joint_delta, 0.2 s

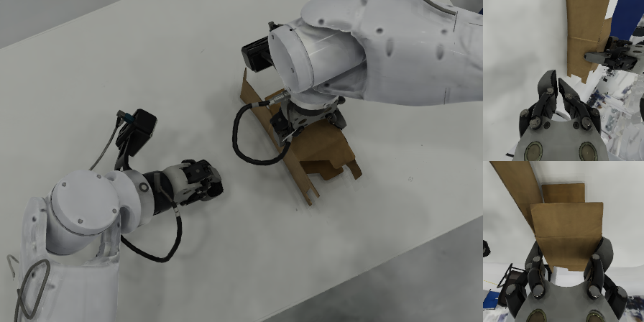R joints -10 -56 -6 -81 7 46 69, 417 -168 69, -9 0 -100, 1 -100 -1, 92. L joints 61 -78 -60 -79 16 18 -70, 410 -12 69, 4 -78 -63, 3 -63 78, 0. Camera 222 36 908, 22 -11 -97, -44 -90 0

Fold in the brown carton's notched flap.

R504536522455517512488493
